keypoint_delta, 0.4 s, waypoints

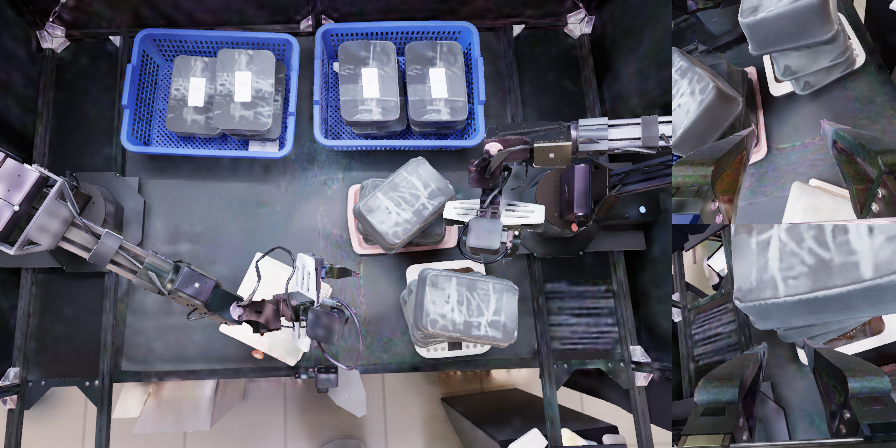R 274 789 98, 17 71 -69, -92 37 16, 30. L 33 801 42, 82 56 14, -7 34 -94, 59. Camera 952, 1 98 20, 100 -1 0

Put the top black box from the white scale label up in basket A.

R500500499496502501504498500 L550524421518481559539383472
